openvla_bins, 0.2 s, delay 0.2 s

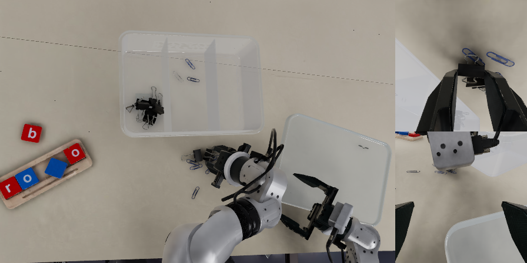R 185 129 703, -86 -51 4, 51 -83 22, 82. L 29 51 710, -47 -16 86, -42 91 -6, 24. Camera 700, 25 -11 -96

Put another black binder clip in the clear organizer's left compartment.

128 128 128 128 128 128 255 130 127 121 129 128 128 0
